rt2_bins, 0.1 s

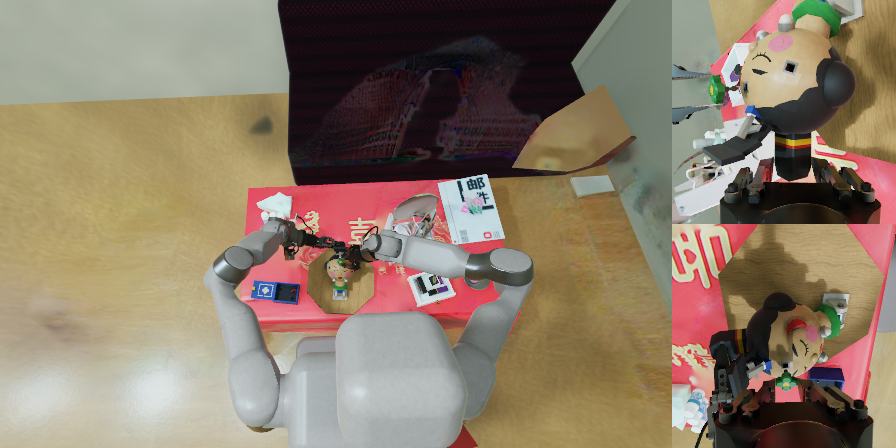R 446 19 220, 12 49 -86, -99 9 -8, 24. L 538 22 151, 0 -83 -56, 20 55 -81, 41. Camera 37 33 1491, 41 0 -91, -3 -100 -2

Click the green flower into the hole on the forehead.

0 129 128 126 128 128 128 206 128 128 128 128 128 128 146
